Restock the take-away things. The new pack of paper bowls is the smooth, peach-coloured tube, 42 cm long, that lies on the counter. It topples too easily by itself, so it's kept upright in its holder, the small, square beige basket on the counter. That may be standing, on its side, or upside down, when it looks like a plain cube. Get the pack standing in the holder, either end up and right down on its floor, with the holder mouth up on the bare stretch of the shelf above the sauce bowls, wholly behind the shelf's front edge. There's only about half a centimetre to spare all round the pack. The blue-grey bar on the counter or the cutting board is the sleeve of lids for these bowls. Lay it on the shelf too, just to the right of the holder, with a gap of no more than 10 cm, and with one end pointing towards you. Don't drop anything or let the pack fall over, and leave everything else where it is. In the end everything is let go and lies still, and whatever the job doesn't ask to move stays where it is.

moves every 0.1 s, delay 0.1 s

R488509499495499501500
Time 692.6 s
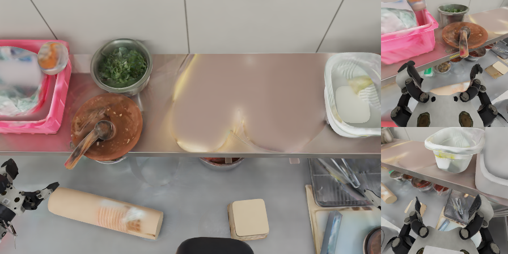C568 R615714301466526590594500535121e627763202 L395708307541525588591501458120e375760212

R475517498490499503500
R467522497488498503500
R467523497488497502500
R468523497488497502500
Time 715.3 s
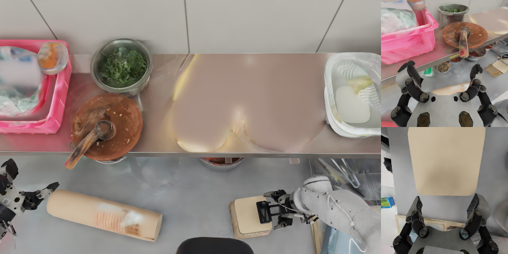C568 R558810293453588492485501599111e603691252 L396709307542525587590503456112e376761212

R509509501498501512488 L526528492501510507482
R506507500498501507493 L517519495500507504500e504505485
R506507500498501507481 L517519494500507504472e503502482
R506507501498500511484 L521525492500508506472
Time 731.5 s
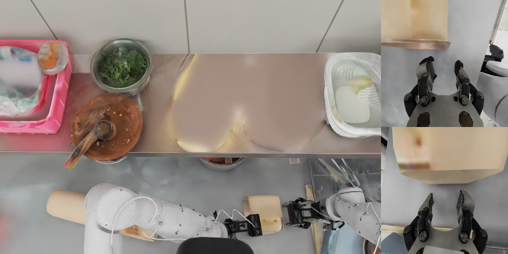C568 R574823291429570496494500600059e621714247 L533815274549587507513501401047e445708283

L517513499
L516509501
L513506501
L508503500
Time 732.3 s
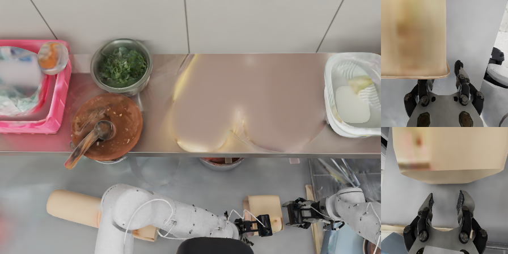C568 R574823291429570496494500600059e621714247 L541820274549587506512500401047e452713284

L505502500
L505502499
L505502499e508499498
L504502500e507498498
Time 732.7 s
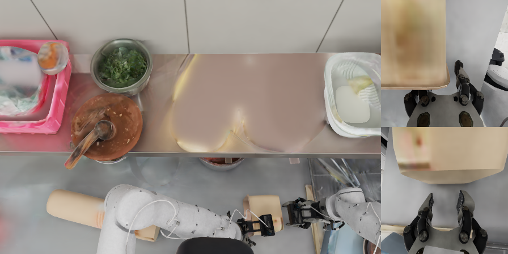C568 R574823291429570496494500600059e621714247 L544821274549587505512499401047e454714283

L502501502501500500460
L500500502501500500460
L499500501501500500465
L499500501500500500485
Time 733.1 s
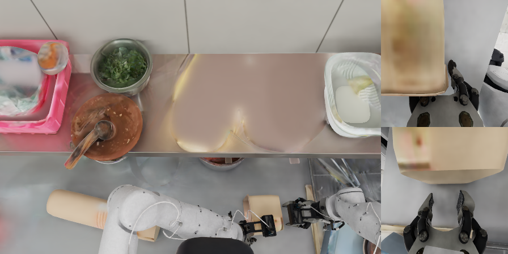C568 R574823291429570496494500600059e621714247 L544821274549587506512500401004e455713283

hold
hold
hold
hold
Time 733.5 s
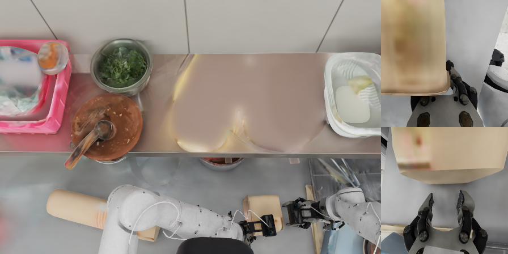C568 R574823291429570496494500600059e621714247 L544821274549587506512500401004e454712283

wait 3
L498482501501501500497
L496464501
L487458507506507499497
L476464512509513499497
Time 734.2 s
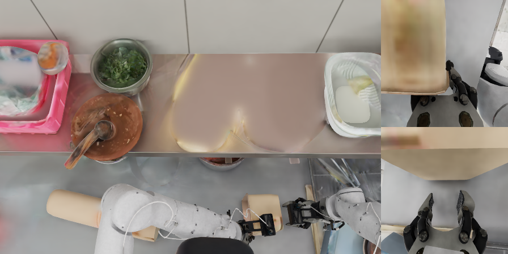C568 R574823291429570496494500600059e621714247 L541812275549587506507502400004e450706281

L469472514510513501497
L470477514510512500497
L476481511508510500497
L472480513509511500497
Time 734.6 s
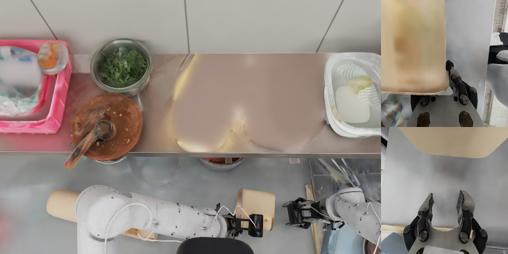C568 R574823291429570496494500600059e621714247 L527802280550586508487516402004e438692276

L467475515511514500497
L463471515512515501497
L465468515512515501497e459480475
L469465514512515501497e459483472
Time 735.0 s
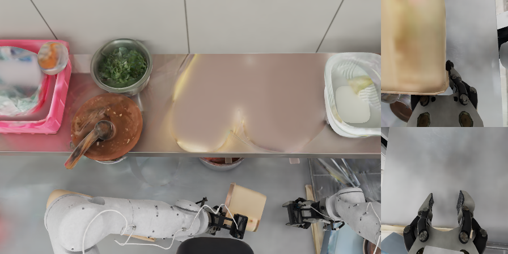C568 R574823291429570496494500600059e621714247 L514793285550586510468529410004e426685268

L471464513512514500497
L475460511512515500497
L477458510512515501497
L480453510513514502497
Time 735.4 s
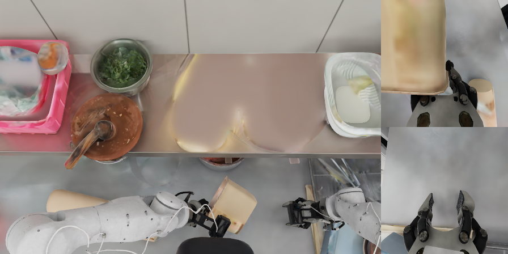C568 R574823291429570496494500600059e621714247 L503779289551585512448541425004e411679257

L482451508513514502497
L486448507514515501497
L488446507514514501497
L490443508514514502497
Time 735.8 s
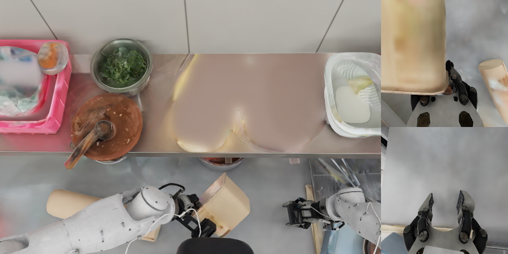C568 R574823291429570496494500600059e621714247 L494759291550585516431550448004e400678243

L491442508514514503497
L493441509515513503497
L494441511515512503497
L496441513516511504497
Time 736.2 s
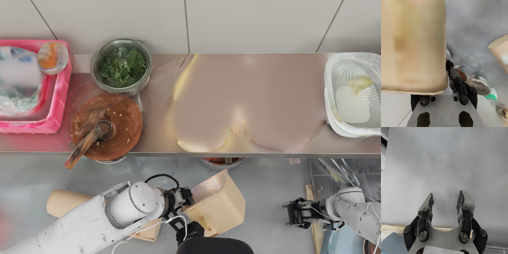C568 R574823291429570496494500600059e621714247 L490738295548585523420553472004e396677235

L497440514516510504497e507487481
L500439515517509505497e514481478
L499440518518507506497
L500444521518506507497
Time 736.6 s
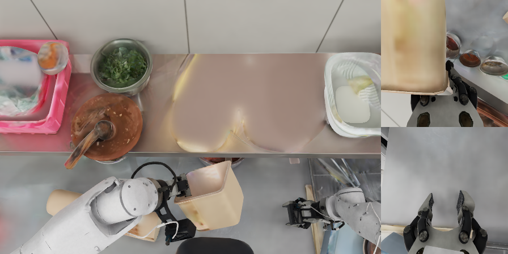C568 R574823291429570496494500600059e621714247 L488718300545582534414551491004e399673229

L501447523518505507497e524481484
L500454527517503508497e528479484
L495460532517501510497
L495472533515500509497
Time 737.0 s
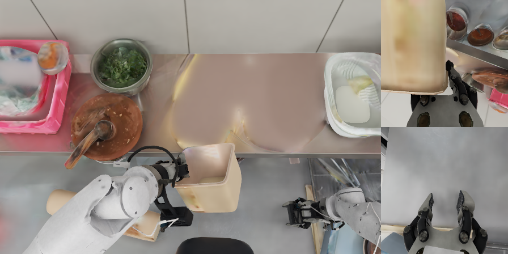C568 R574823291429570496494500600059e621714247 L487701311538577551409540507004e407667225

L496479533513499508497
L497487525509499507497e520491499
L497492527509498507497e521491500
L494492533511496508497
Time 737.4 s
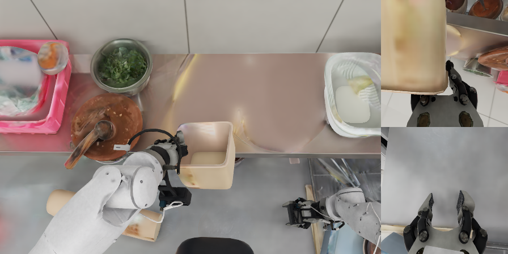C568 R574823291429570496494500600059e621714247 L485695325527571565405528510004e416663226

L494494532510496508497
L495497532509497508497
L495498534510497508497
L495499533509496507497
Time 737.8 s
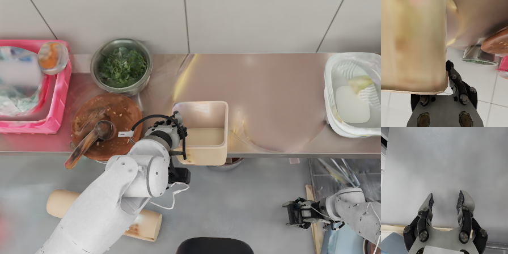C568 R574823291429570496494500600059e621714247 L482694339516563576402517507004e422662230

L497500529508497507497
L497500525507497506497
L498500521505498505497e516498507
L498500517505498504497e514499505
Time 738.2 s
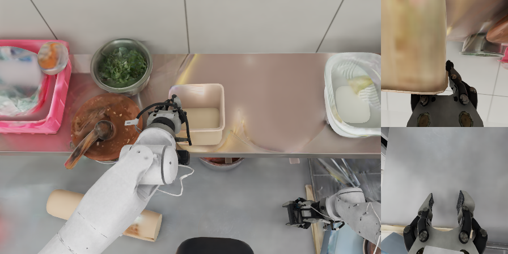C568 R574823291429570496494500600059e621714247 L481694347509558581401509504004e427662233

L499499513504499503497
L501504506
L502505503501500501497
L503506502
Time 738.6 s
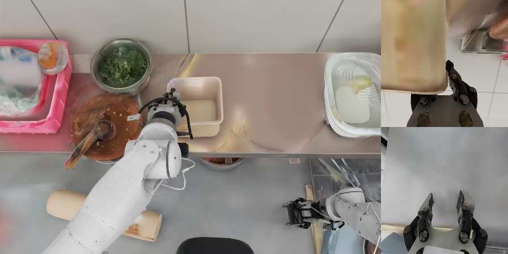C568 R574823291429570496494500600059e621714247 L480695351506555584400507502004e429661235

L503506501
L503506501
L502505501501501501497
L502505501
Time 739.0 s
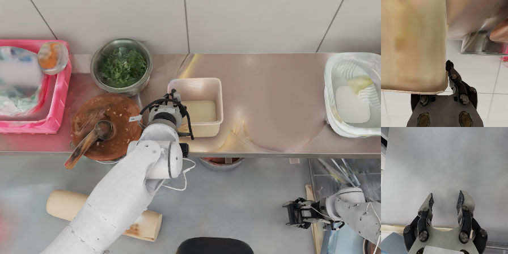C568 R574823291429570496494500600059e621714247 L480698352505554584400506502004e429662235

L502504501
L502502500e504499498
L502500500e504499498
L502498499
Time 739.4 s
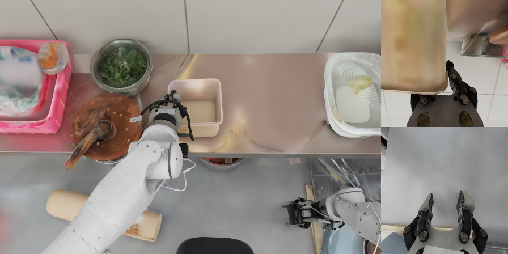C568 R574823291429570496494500600059e621714247 L480699352505554584400506502004e430662235

L503498499
L503498499
L503499499
L503499499
hold
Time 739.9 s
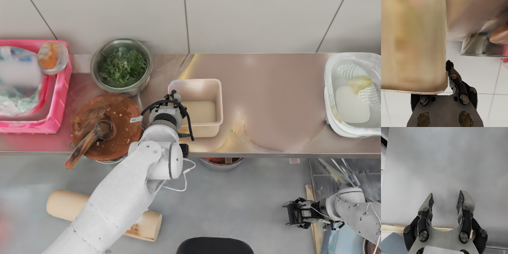C568 R574823291429570496494500600059e621714247 L480699352505554584400506503004e430661235

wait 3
L500502500
L500504500
L500506501
L499505500
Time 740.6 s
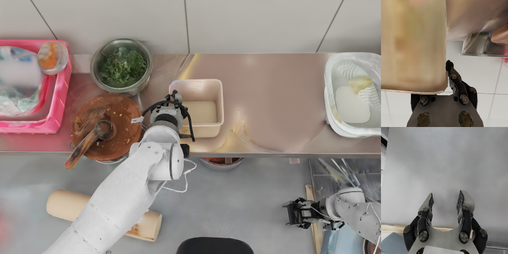C568 R574823291429570496494500600059e621714247 L481699352506553584400505503004e430661235

L499507500
L499509500
L499511500
L499510499
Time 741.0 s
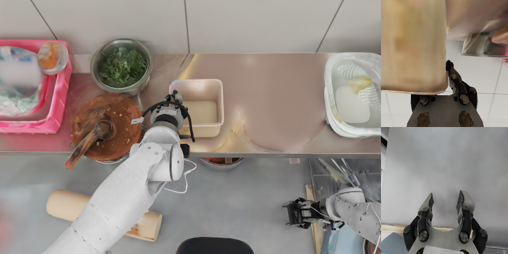C568 R574823291429570496494500600059e621714247 L481699352506552585400506503004e430661235

L500500500500500500497
hold
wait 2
R508492495501493499508 L500501500500500500518
R515485490502486498508 L500501500500500500518
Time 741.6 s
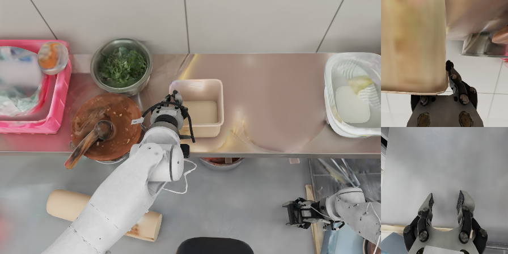C568 R575822290429570493490500599061e620713247 L481699352506552585400506504006e429662235

R519482491503483497515 L500501500500500500534
R519482491503483497511 L499501500500500500523
R519484491502484498512 L499487495500500500515
R518485491502484498507 L499472489
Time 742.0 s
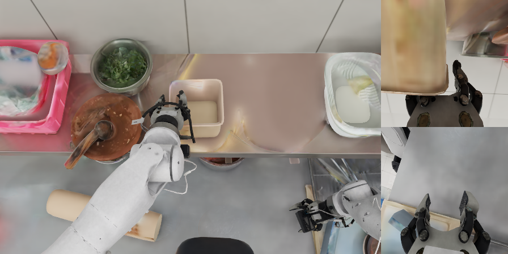C568 R583814284436573476463498593079e619708247 L481697350506553584400505504041e429661234

R512491494502490498500 L499472492
R513492494502489498500 L495478486499499499507
R517490488502485498500 L491482477495497498506
R517490490502485498500 L484485472494495497525
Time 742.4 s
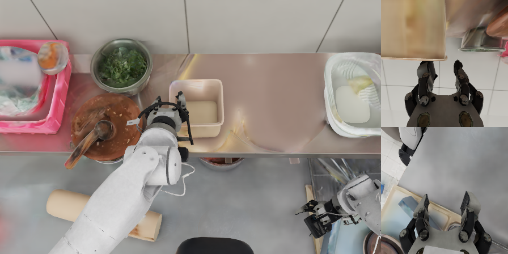C568 R588811280443575467446496584081e616705248 L478690343505557582400507501051e428660228

R515492492501487498500 L480496471492495496522
R514494493501489498500 L479504471491495496514
R514496494501489498500 L479505471491495496523e496499477
R514497494501489498500 L479507471491495496521e498499476
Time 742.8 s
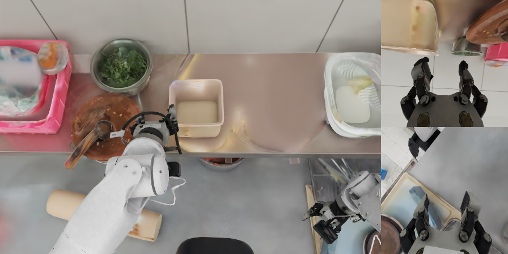C568 R593809278450577460434496575081e615703249 L471691333504567574401512494075e426660221

R514497494501488498500 L477507471491494497514
R509498496501493499500 L485504481494496498500
R510499497501493498500 L486507482494496497522
R514500496501490498500 L483513476491495495521
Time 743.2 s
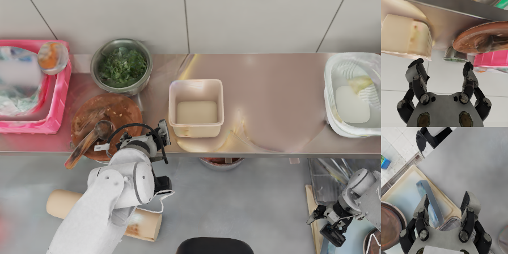C568 R598808276458579455425497566081e613701250 L465694324502574567402514487096e424660214

R515500496501489498500 L481514474491495495513
R516502496501488498500e490496508 L482517477492495494513e496502481
R517504496501487497500e489496509 L482522477491495493511e496503481
R517504496501489497500 L481521480492495494507
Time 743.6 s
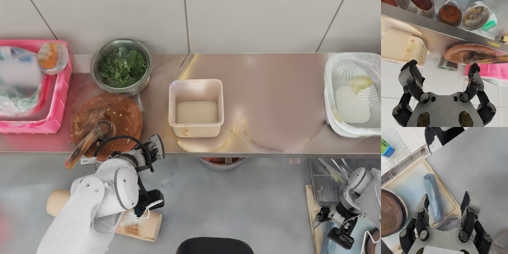C568 R605809274470581450413498550081e610700252 L457703313504583555405520477119e419661209

R516504496501489498500 L484524482493496493500
R518504496501488498500 L486529483493496492500
R517503497501489497500 L486530484493496492500e492504489
R509502498501494498500e491496507 L487531487493496492500e495504490
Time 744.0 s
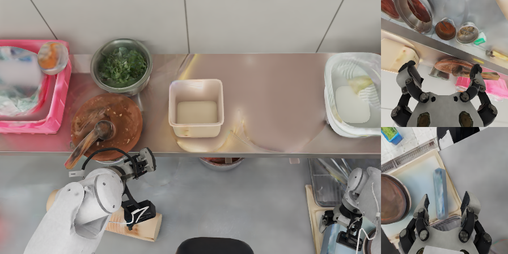C568 R611810273479582447407500537081e609700254 L453713307511587548408527471119e414663206

R502501499e491496507 L486532490494495492500
L488534489494496491500
L493521492496498494500
L493521493496497495500
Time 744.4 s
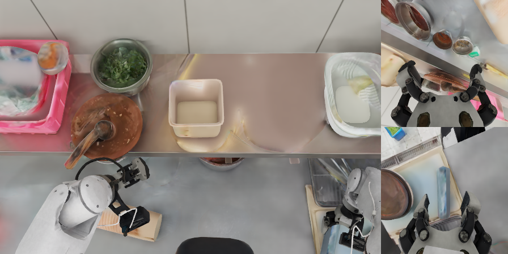C568 R611810273481583447406501535081e607699255 L448724304517590541413533464119e410665204

L491527493496496493500e493504497
L488535490495495492500e489506497
Re493499505 L491522493497497495500
Re492498506 L492522493496497495500
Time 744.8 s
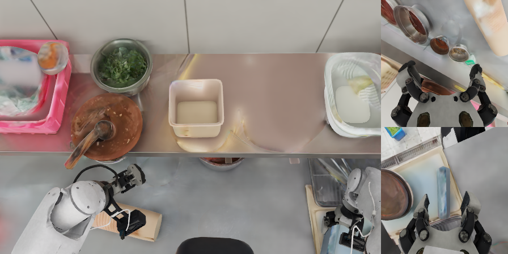C568 R611810273480583448407500536081e606699255 L445735301522590537418538458119e406668203

L489527493496495494500
L487534491495494493500
L492521494497496496500
L491521494496495497500
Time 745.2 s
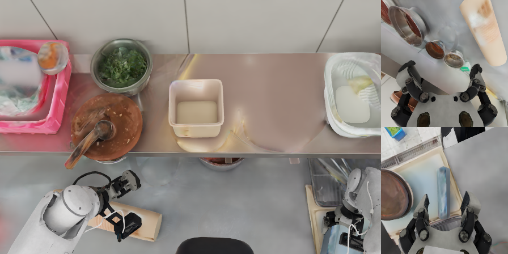C568 R611810272481583447407501536081e605698256 L441745298526590534423541450119e401670204

L487527494496493497500
L484534492495492496500
Re493499505 L491522494496495497500
Re493499506 L490521494496495498500
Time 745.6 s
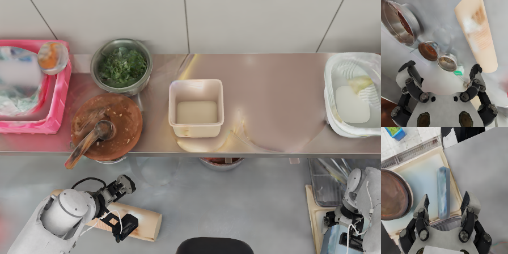C568 R611810273480583448407500536081e604698257 L436755296527591531430541442119e399672205

L485527495496492498500
L483534492495490498500
L490521494496494498500
L489520494496494499500
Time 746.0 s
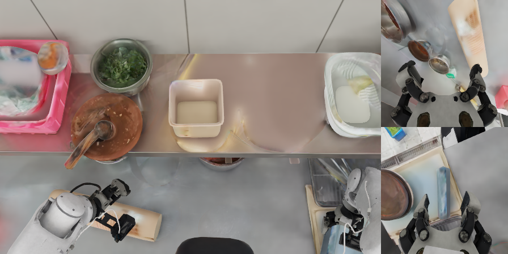C568 R611810272481583447406501535081e603698257 L430765295525592529437538432119e397673208

L483526496496491500500
L480533493495489501500
Re494499505 L489521494497494500500
Re493499505 L488520495497493500500
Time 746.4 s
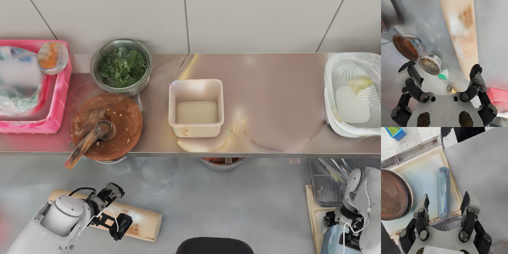C568 R611810273480583448407500536081e603698258 L424774293521594528444535425119e395674211

L482526496496490501500
L479532493494488502500
L487520495496493501500
L487520496497493501500e492507509
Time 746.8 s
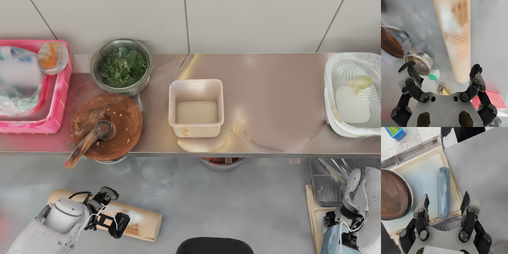C568 R611810272481583447406501535081e602697259 L418784292516596525454529416119e393675215

L482525497497490502500e489510513
L480529494495489502500
L486520496496492501500
Re494500504 L489516497498494501500
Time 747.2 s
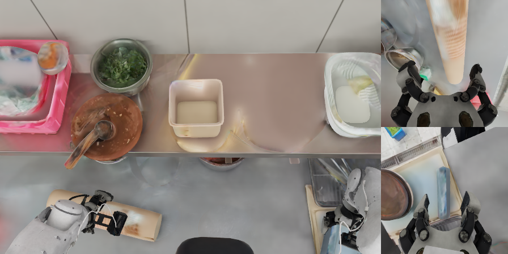C568 R611810273480583447407500536081e601697259 L411793291509597522465524410119e391678220

Re494500504 L489516498498494501500
L489516497497494501500
L491512498498495501500
L493509499499496500500
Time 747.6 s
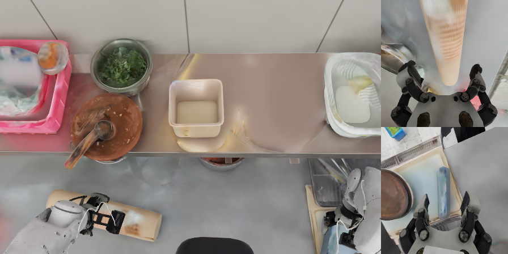C568 R611810272481583447407501536081e600697260 L407798290506598520470521407119e389680223

L494508499499497500500
L494507499499497500500
L496506499
L496505499500498501500
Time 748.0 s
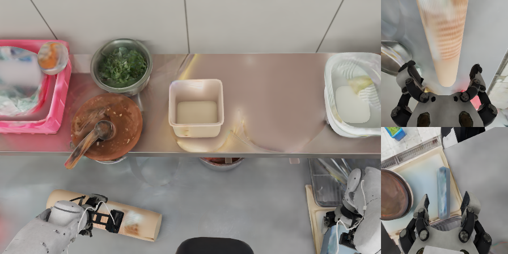C568 R611810272481583447406501535081e600697260 L406801290506598520474521406119e388681225

L496505499499497501500
Re494500504 L497505499
Re494500504 L497504500
L498502500
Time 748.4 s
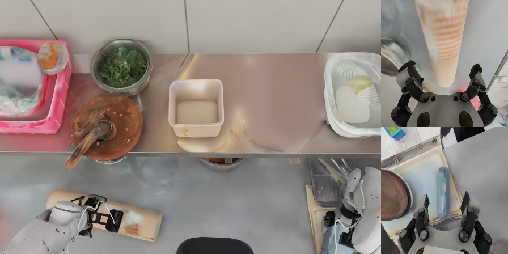C568 R611810273481583447406501535081e599697261 L405802289505598519475519405119e388682226

hold
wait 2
R504510500
R508519499
R506515498
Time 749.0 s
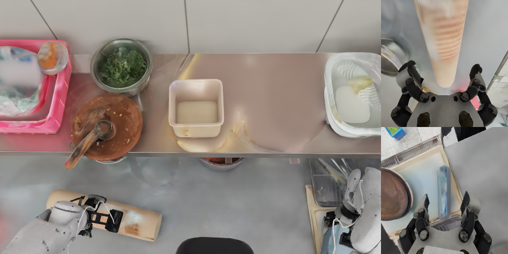C568 R613814272481583447407501536081e599699262 L405802289505598519476519405119e388682226

R502513500
R501514503
R500515502
R500509501
